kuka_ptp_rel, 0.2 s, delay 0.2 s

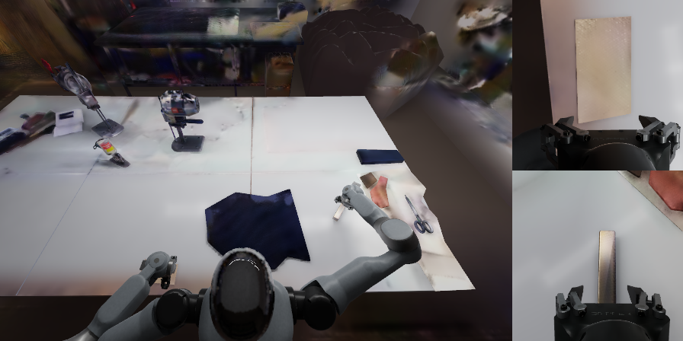R joints -126 -33 56 76 157 -27 36, 557 -577 69, 30 -23 -93, -60 -80 0, 69. L joints 150 -30 -89 -143 -152 -24 -75, 190 400 41, 13 16 -98, 99 -12 11, 101. Camera -82 -27 1207, 63 -1 -77, -2 -100 0

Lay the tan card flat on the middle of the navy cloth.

R: PTP_REL {A1 -0.06, A2 0.02, A3 0.08, A4 -0.01, A5 -0.02, A6 0.01, A7 0.03}
R: GRIP(70.2)
L: GRIP(101.6)
